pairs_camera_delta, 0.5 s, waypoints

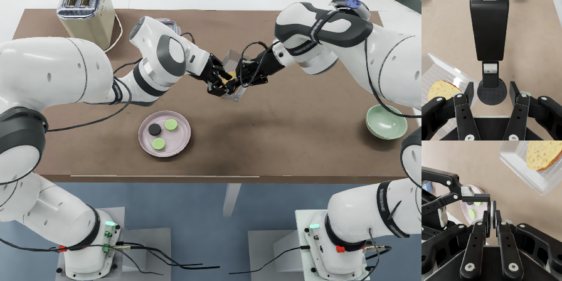R 80 -184 931, -71 36 60, 70 27 66, 13. L 60 -180 933, 70 28 65, 6 89 -45, 55. Camera 911, 1 -45 -89

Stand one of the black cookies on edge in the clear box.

R: position x=+1 y=-103 z=+77 rotation rx=-5.4 ry=+32.8 rz=+5.3 grip=-1 | L: position x=-150 y=+66 z=+19 rotation rx=-9.4 ry=-32.1 rz=-9.1 grip=+1
